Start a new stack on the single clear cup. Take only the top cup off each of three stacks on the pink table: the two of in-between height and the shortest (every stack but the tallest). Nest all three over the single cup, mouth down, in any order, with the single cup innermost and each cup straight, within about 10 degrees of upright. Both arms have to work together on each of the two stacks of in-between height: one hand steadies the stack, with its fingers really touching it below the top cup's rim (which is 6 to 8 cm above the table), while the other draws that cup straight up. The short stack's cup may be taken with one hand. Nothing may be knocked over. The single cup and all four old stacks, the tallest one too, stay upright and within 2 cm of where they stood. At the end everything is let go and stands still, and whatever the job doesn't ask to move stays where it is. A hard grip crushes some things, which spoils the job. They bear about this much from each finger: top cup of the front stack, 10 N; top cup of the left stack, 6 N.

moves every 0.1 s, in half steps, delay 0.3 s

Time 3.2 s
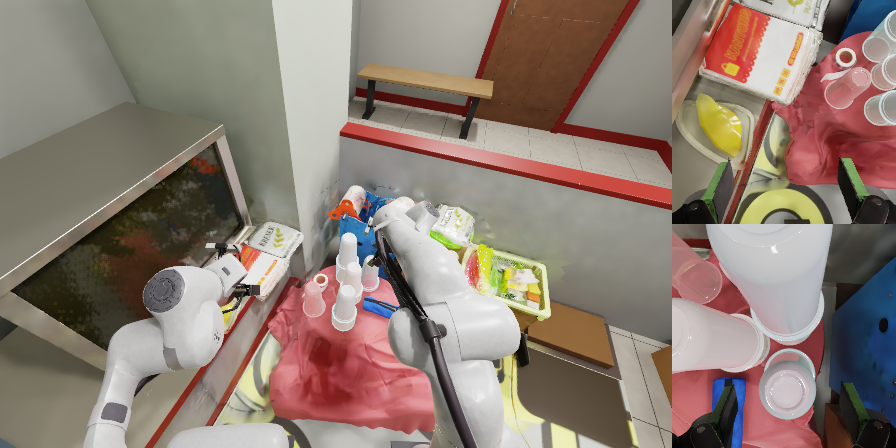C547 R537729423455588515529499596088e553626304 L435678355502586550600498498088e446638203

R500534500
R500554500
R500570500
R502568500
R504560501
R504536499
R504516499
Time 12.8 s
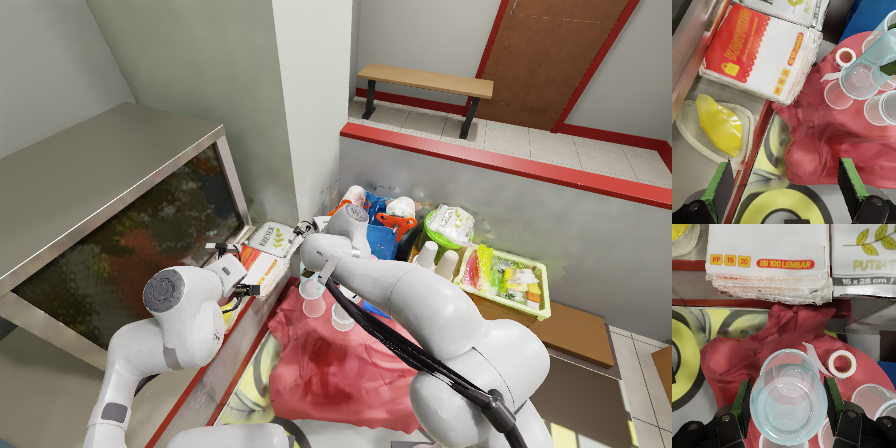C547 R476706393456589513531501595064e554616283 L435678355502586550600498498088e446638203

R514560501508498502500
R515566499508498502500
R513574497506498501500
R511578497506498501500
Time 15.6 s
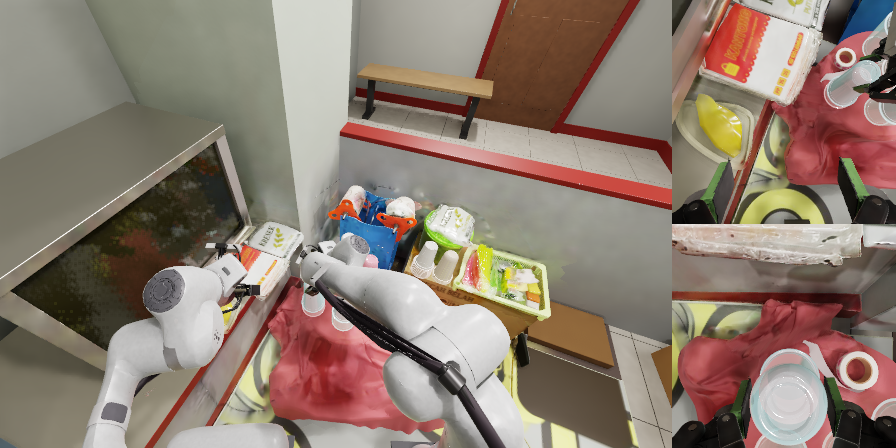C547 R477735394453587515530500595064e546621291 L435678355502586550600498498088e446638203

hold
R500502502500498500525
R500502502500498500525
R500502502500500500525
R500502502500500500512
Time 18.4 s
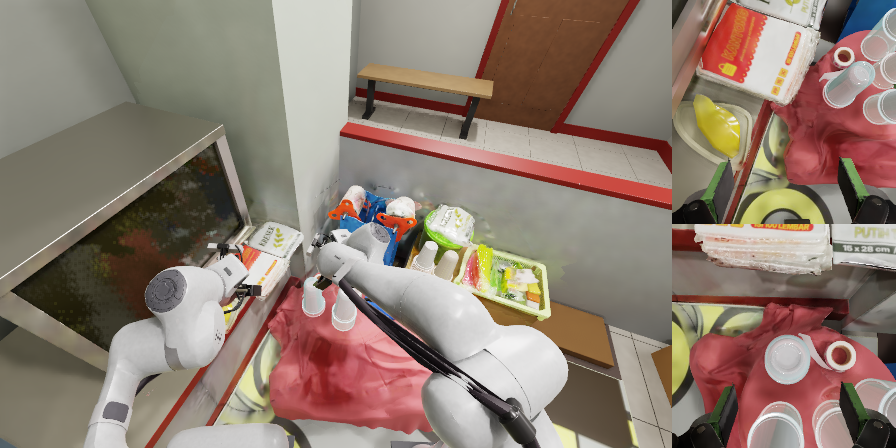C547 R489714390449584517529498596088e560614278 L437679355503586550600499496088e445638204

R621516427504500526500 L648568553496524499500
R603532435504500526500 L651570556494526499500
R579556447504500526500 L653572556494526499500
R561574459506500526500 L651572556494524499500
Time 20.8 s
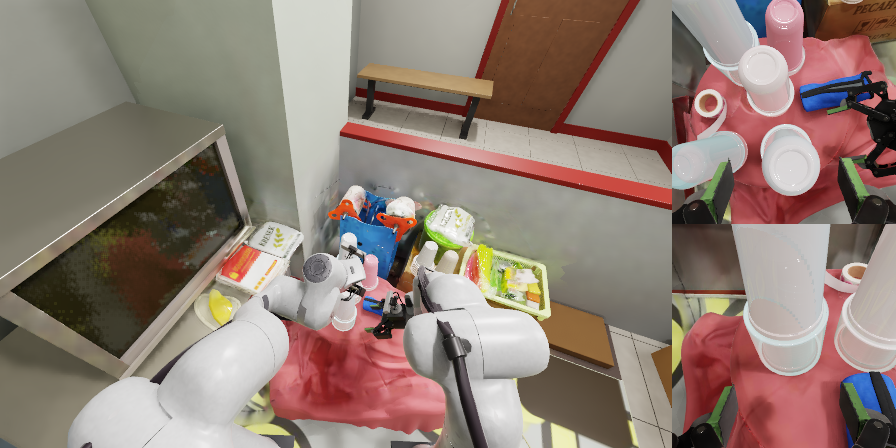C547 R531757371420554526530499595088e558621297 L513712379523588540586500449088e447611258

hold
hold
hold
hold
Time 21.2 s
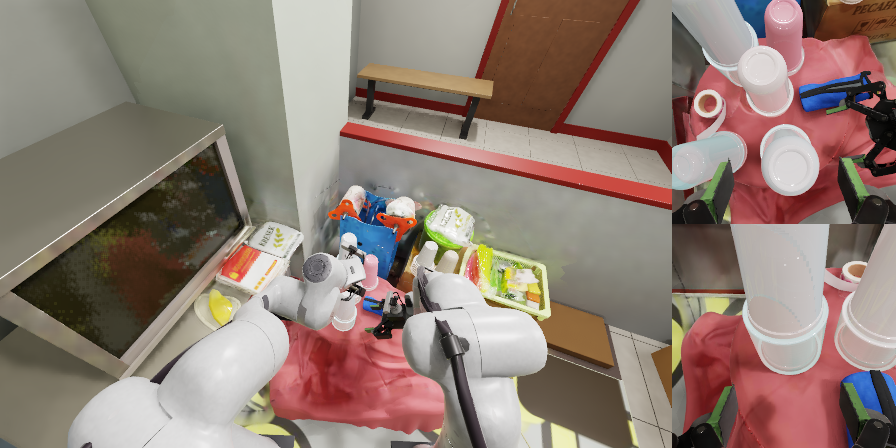C547 R531758371420554526530499595088e558621297 L513712379524588540586500449088e447611259

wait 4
R487506503500500500475 L500510500
R473512508500500500475 L500518500
R460520511500498500476 L500526500
R448528512499496498491 L499532498
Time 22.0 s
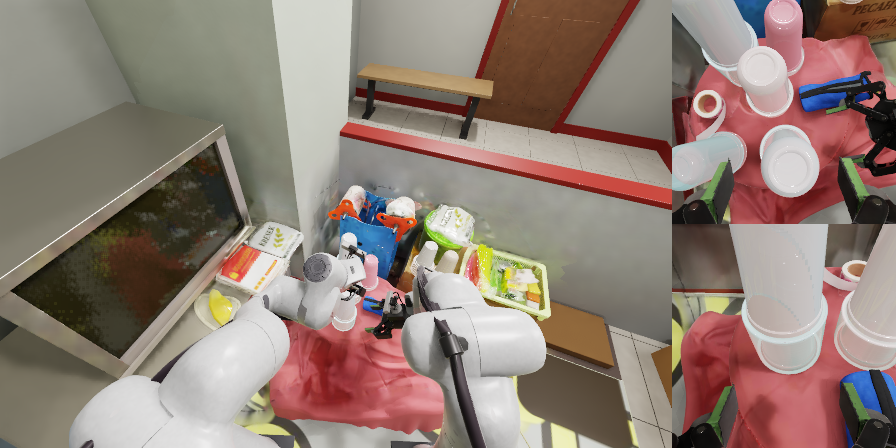C547 R531758371420554526530499595087e558621298 L514712379524588540586500449088e447611259

R448530512 L497534497
R450528510 L495532495
R461524509 L496530493
R468518506 L494528492
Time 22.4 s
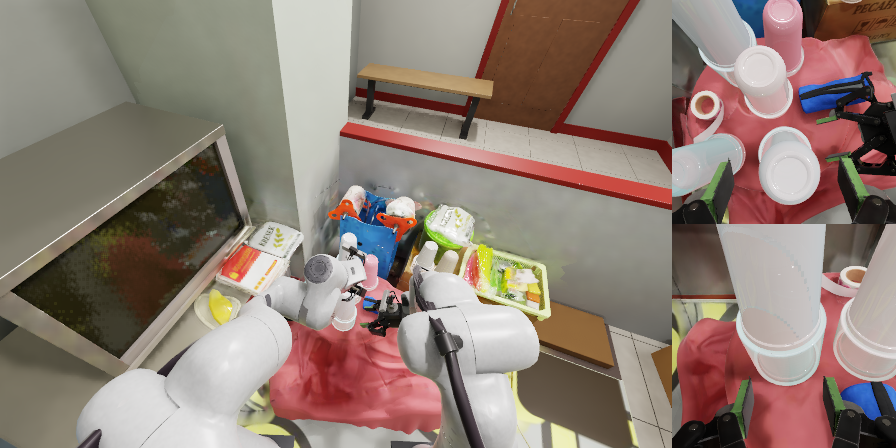C547 R527759373419553527531499595063e556622299 L514715380524588540586500449088e448611261

R476514504 L494520490
R481510503 L492512492
R485510501 L492506492
R490508500 L492504492
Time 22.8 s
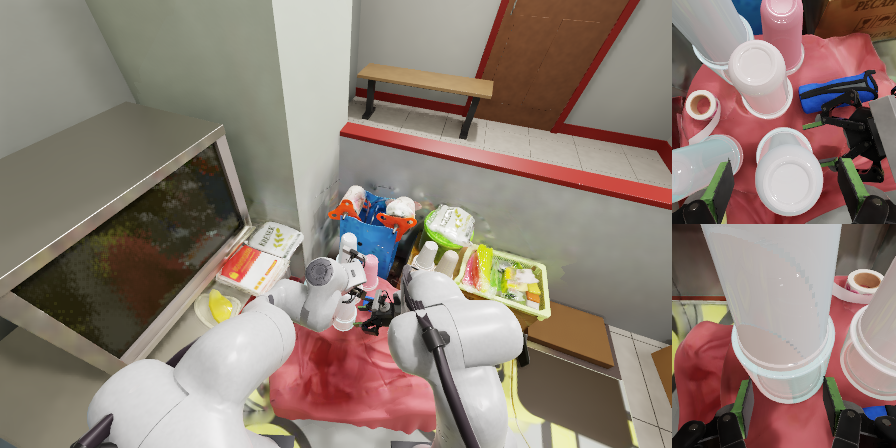C547 R521761375419553526530499596063e552624301 L515719380524588540586500449088e449611264

R492510498 L492502492
R492510498 L492502490
R492510498 L492502492
R492510498 L494500492
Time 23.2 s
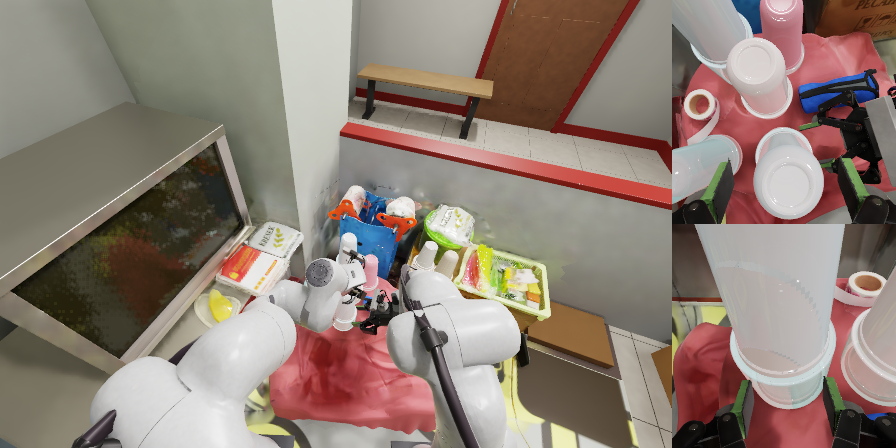C547 R520761375419553525529499596063e552625301 L515720380524588540586500449088e450611265

R492508498 L496498493
R494506499 L495496495
L497494495
L497494497
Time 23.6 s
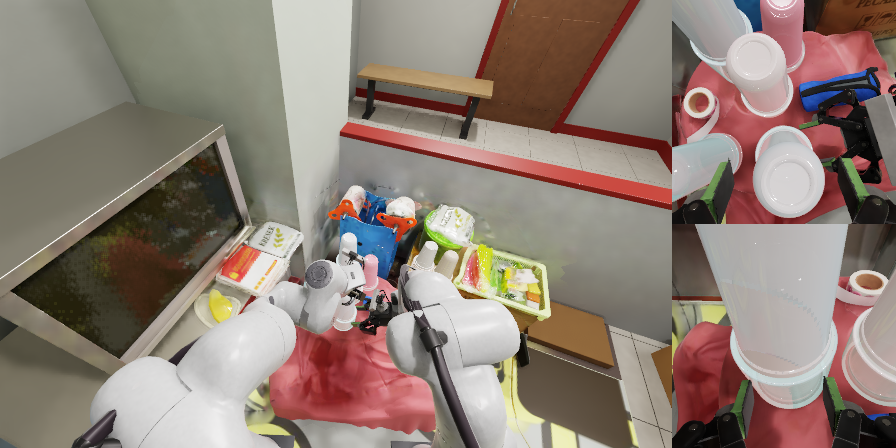C547 R520762375419553525529499596063e551625301 L514721380524589540586500449088e450611265

L497494497
L497494497
L497496497
hold
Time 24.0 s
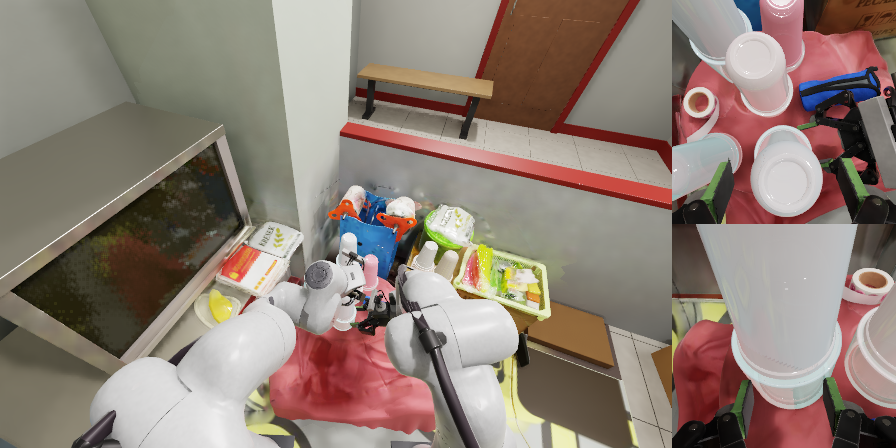C547 R519762375420554525529499596063e551625301 L514721379524588540586500449088e450611265

hold
hold
hold
hold
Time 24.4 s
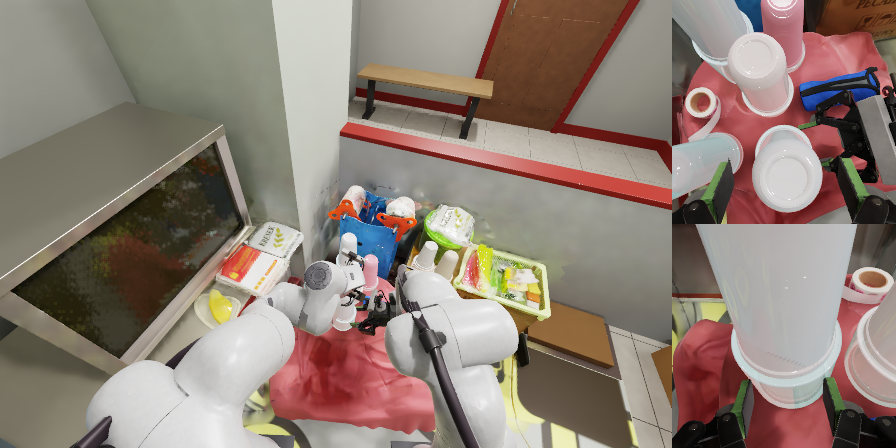C547 R519762375420555525529499596063e551625301 L514720379524588541586500449088e449611264

R502498500500502500492 L500502500498498501476
R502498500500502500492 L500502500498498501476
R502500500500500500492 L500500502498498501478
L499498504500498500494
L501498504
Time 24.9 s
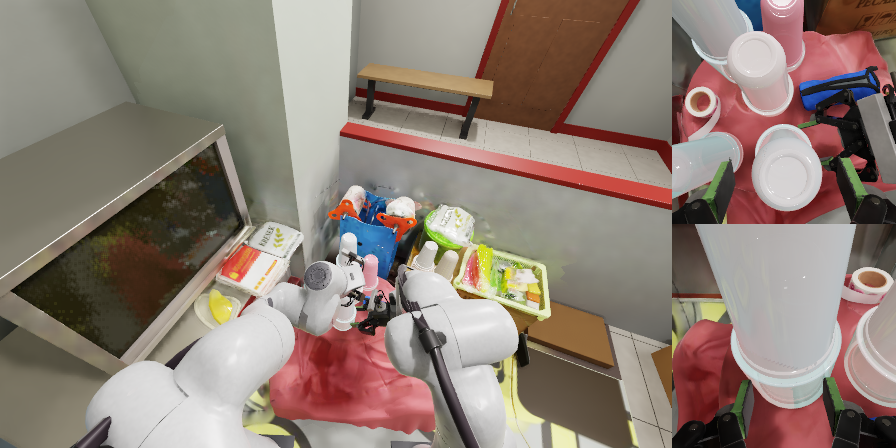C547 R519762375420555525530499596059e551625301 L514720379524588540586500449078e449611264

L503498503
L503498503
L503498503
L501498502
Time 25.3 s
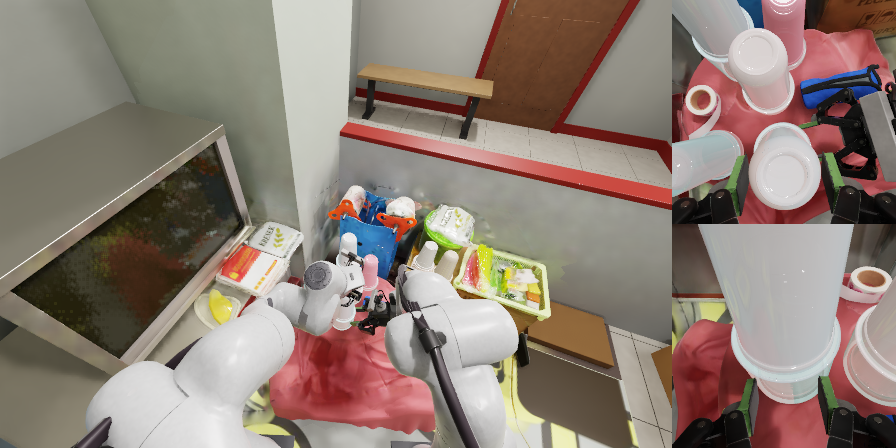C547 R519762375420555525530499595055e551625301 L513721379523589540586500449064e449611263

hold
hold
hold
hold
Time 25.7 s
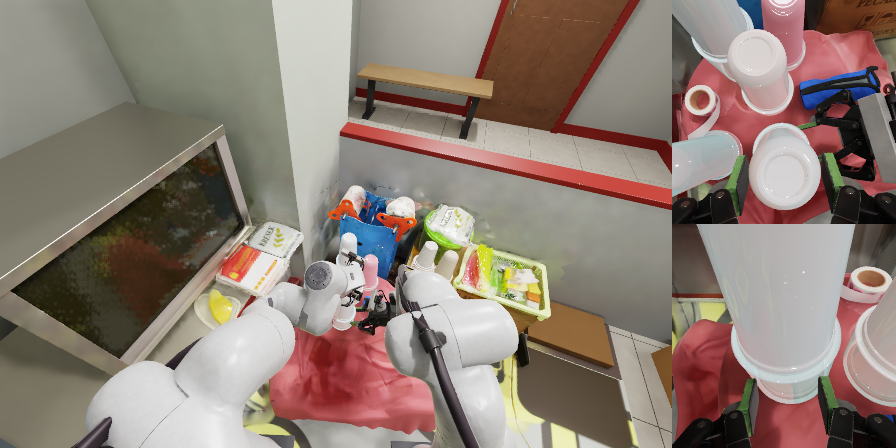C547 R519762375420555525530499595055e551625301 L514720379523589540586500450064e449611263

hold
hold
L501508502
L501514502
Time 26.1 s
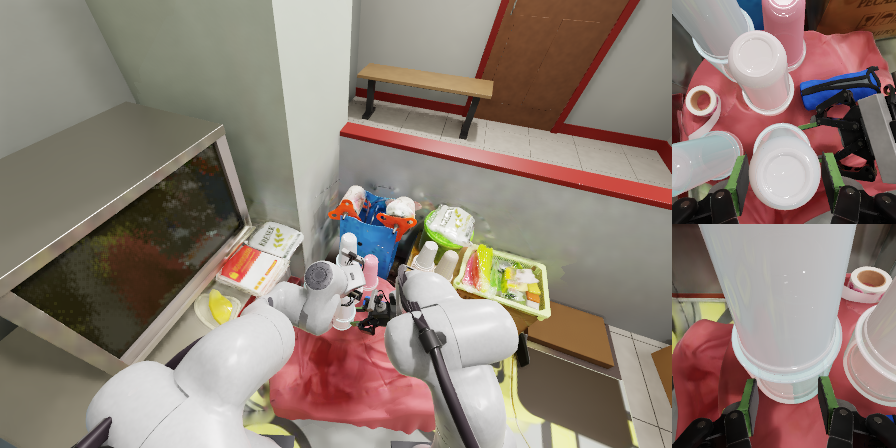C547 R519762375420555525530499595055e551625301 L514720379523588540586500450064e449611264

L501520504
L503528505
L503532503
L503534503
L503534503
L503532503
L503528503
L504526501
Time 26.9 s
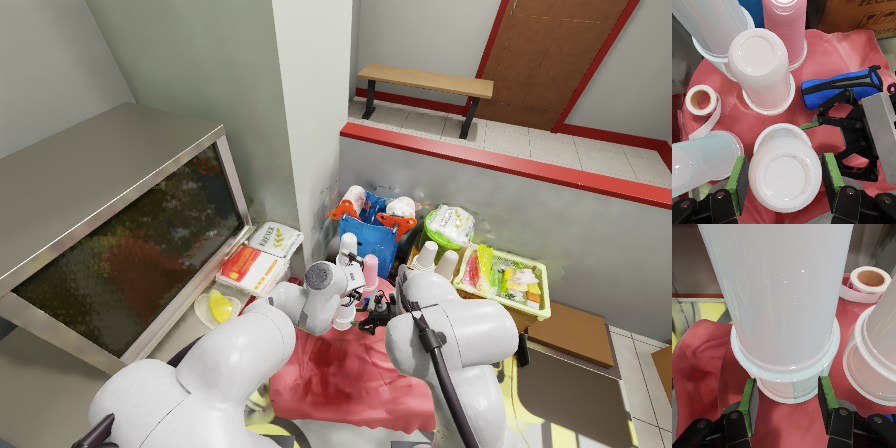C547 R519762375420555525530499595055e551625301 L513721379523589540586501450064e450611264

L502526500
L502526500
L502526500
L500524498
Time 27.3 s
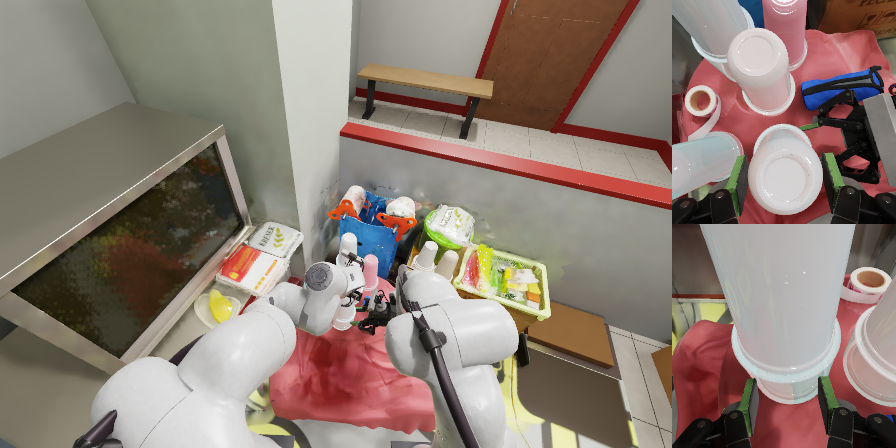C547 R519762375420555525530499595055e551625301 L514722379523588541586501450064e450611265

L499524496
L498524493
L498522493
L498522493
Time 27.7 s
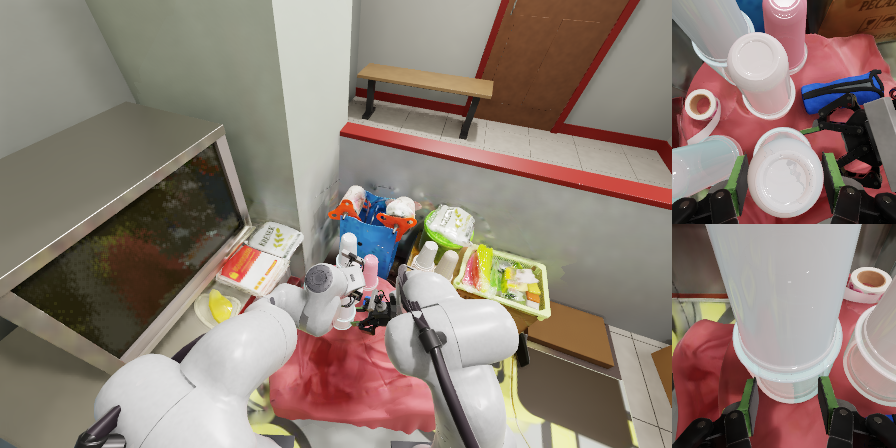C547 R519762375420555525530499596055e551625301 L514722380524588542586501450064e450611266

L498520493
L499520494
L499520494
L499518494
L499518494
L499518494
L499518494
L499516494
L499516494
L499516494
L499516494
L499516494
L499516494
L499516494
L499516494
L499516494
L499516494
R498500500 L499516496
R498500501 L499514496
R496500501 L497512495
R496500501 L497508495
R496500501 L497500495
R494500501 L497492495
R493500502 L497478495
R493500502 L497464495
R493500502 L497440495
R491500502 L497414497
R493500502 L497382497
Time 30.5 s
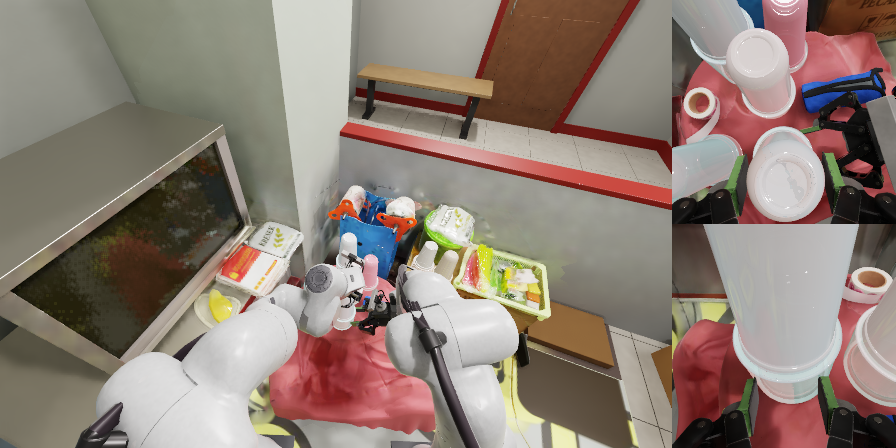C547 R519762375420555525529499596055e551625301 L514723380524588541586500450064e450611266

L497356497
L495338495
L494332492
R503502503e486502497 L492338492
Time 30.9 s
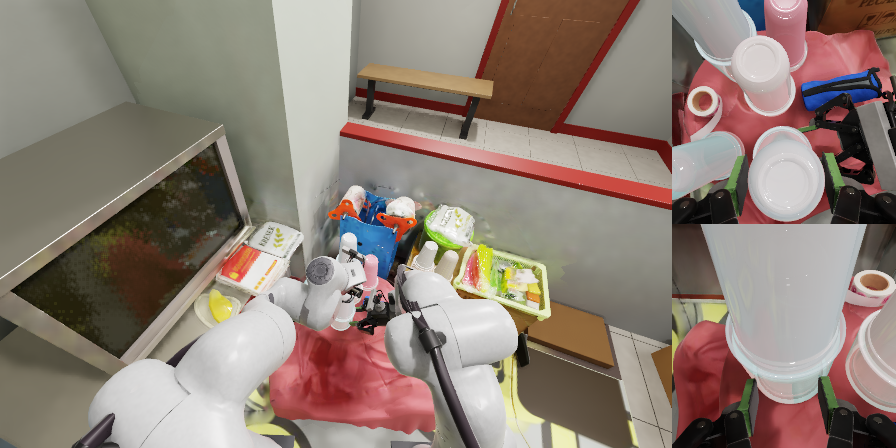C547 R518762375420554524528499596055e551625301 L514717380522589539587500450064e449611263

R503502503e486502497 L492348492
R503500503 L492372492
R503500503 L491392494
R503498503 L491418494
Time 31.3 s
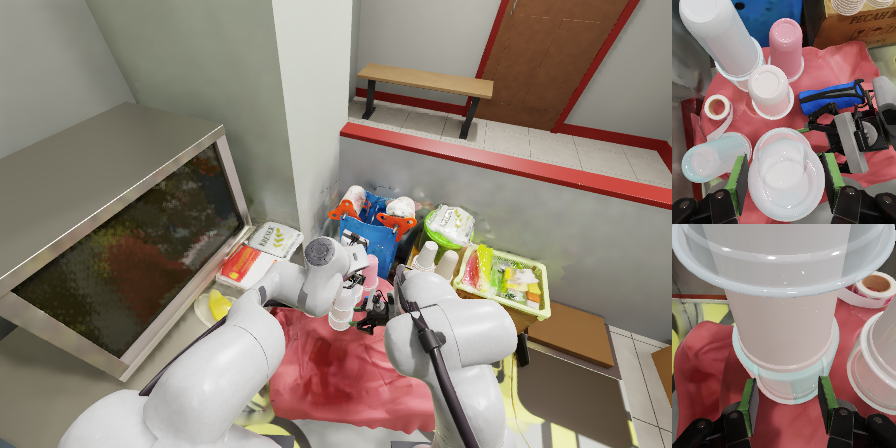C547 R518762375420554524528499596055e550625301 L514698381523589540586501450064e446611254

R503496503 L492434492
R502496500 L492450492
L490456489
R497498497 L490460489
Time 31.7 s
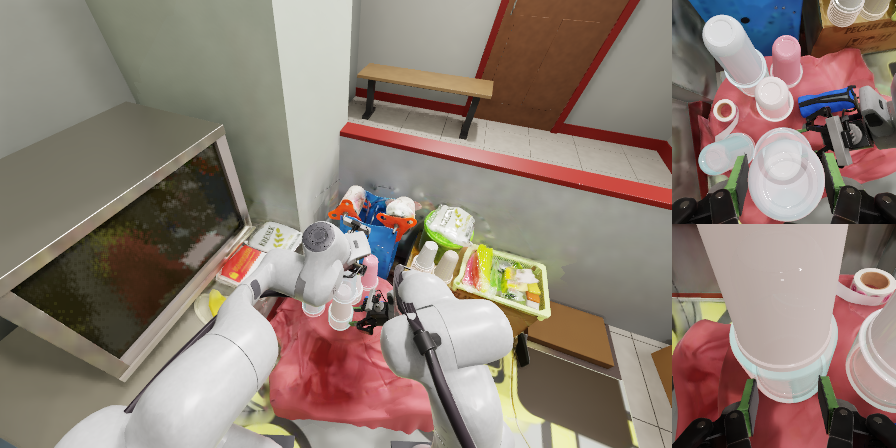C547 R518763376420555525529499596055e549625301 L514687381523589540586501450064e445612251

R497498497 L490462489
L490460489
L492460490
L492464490
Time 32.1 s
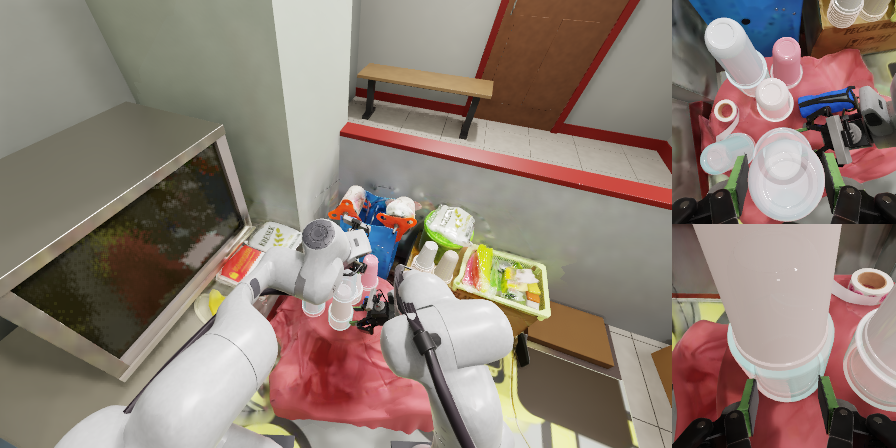C547 R518762376420555525530499596055e549625301 L514686381523589540587500450064e445612250

L497474489
L500488492
L503500495
L505508497
